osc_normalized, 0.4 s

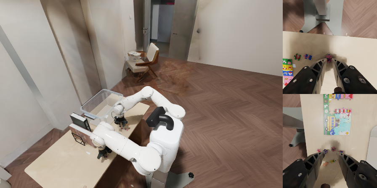R 491 -134 72, 0 0 -100, 100 8 0, 39. L 434 170 19, 0 2 -100, -17 98 2, 13. Camera -158 501 1169, 43 -67 -61, -84 -54 0

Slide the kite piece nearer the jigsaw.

[0.000, 0.000, 0.000, 0.000, 0.000, 0.000, 0.07, -0.001, -0.112, 0.004, -0.002, -0.001, -0.088, 0.76]
